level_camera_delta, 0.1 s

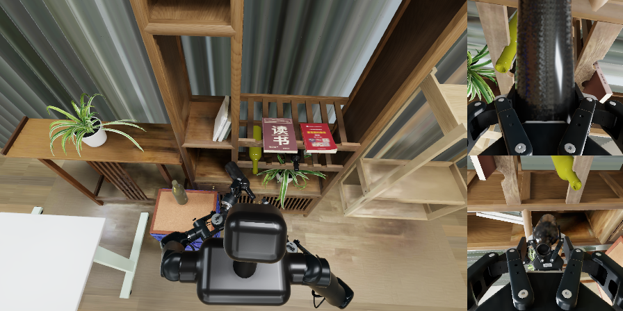R 154 1167 439, -42 8 90, 3 100 -7, 56. L 52 1184 572, 49 1 87, -12 -99 8, 67. Camera 897, 0 85 52, 100 0 0

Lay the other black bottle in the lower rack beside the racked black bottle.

R493500499500499500499 L512496502501504504460
